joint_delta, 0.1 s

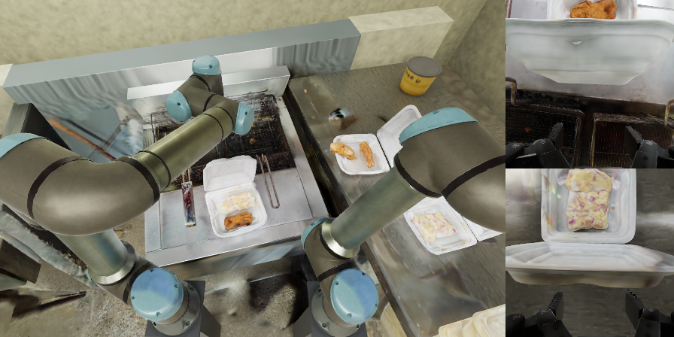R joints 18 -68 83 -102 -90 3, 319 -791 185, -2 7 -100, 96 27 0, 69. L joints 63 -84 104 -107 -93 -44, 498 128 190, -8 -2 -100, -30 95 1, 68. Camera -150 -7 982, 57 2 -82, 1 -100 -1

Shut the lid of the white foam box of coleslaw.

R502476532485498502500 L487478527488502487501
